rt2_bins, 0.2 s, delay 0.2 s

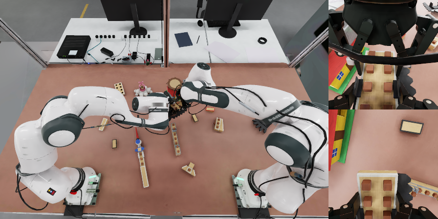R 463 -91 183, -8 25 -96, -88 -47 -5, 63. L 447 -59 182, 33 -61 -72, -88 -48 0, 71. Camera 1 -1 1046, 44 1 -90, 1 -100 -1

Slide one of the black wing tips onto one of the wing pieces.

0 129 127 127 128 128 128 15 128 129 128 130 127 129 165
